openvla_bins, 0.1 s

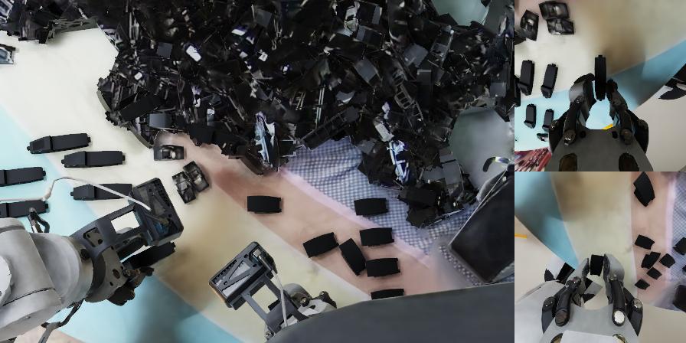R 30 171 923, -29 -7 95, 74 -65 18, 24. L -150 112 953, 37 4 93, 48 85 -23, 19. Camera 990, 0 -25 -97

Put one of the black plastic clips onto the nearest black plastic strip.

139 127 130 128 128 128 0 136 137 123 128 130 135 0
